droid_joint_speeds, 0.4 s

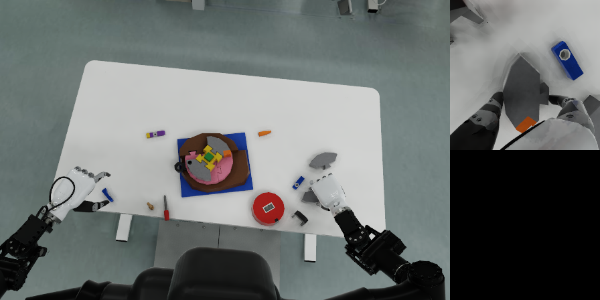R joints 59 -66 -17 97 -118 -20 -16, 377 -330 19, 15 5 -99, 93 32 16, 54, tips 18 118 190, 20 187 204, -4 127 155, -24 136 149, -45 144 144. L joints -85 106 38 -115 96 30 -18, 296 329 180, 26 -64 -72, 94 -1 35, 67, tips 1 92 201, 0 189 213, 23 124 157, 41 135 149, 59 146 140. Camera 66 -23 1223, 34 1 -94, 9 -100 2

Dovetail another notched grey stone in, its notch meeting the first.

[0.04, -0.06, 0.02, 0.07, 0.02, 0.06, 0.02, 0.89, 0.000, 0.000, 0.000, 0.000, 0.000, 0.000, 0.000, 0.000, 0.000, 0.000, 0.000, 0.000, 0.000, 0.000, 0.000, 0.00, 0.00, 0.00, 0.00, 0.00, 0.00, 0.00, 0.27, 0.000, 0.000, 0.000, 0.000, 0.000, 0.000, 0.000, 0.000, 0.000, 0.000, 0.000, 0.000, 0.000, 0.000, 0.000]
